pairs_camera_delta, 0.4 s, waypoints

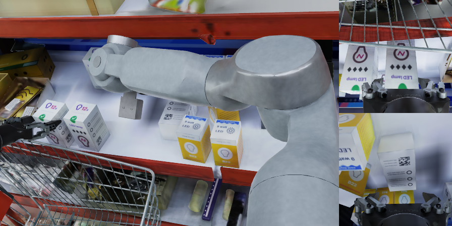R 26 -54 960, 42 10 90, -89 -17 43, 93. L -323 17 973, 44 -24 86, -90 -15 42, 75. Camera 705, -20 -71 -68

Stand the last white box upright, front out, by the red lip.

R: position x=-5 y=+1 z=-10 rotation rx=-0.4 ry=-1.4 rz=-1.3 grip=+1 | L: position x=-12 y=+4 z=-50 rotation rx=+0.0 ry=+0.1 rz=+0.1 grip=+4
